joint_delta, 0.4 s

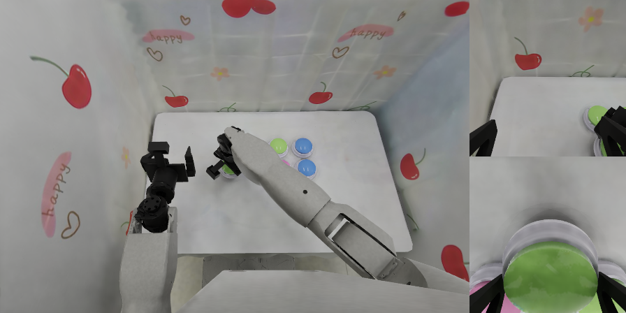R joints -21 -5 49 70 72 2 80, 487 81 71, 0 2 -100, 71 70 1, 79. L joints -31 3 3 -125 4 27 0, 441 244 295, 92 0 -39, 1 -100 1, 89. Torso joints -130. Base. Head 0 66. Camera 160 59 901, 40 1 -92, 0 -100 -1

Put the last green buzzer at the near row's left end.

R495513506433507508461480 L500500500500500500500499 B500500500
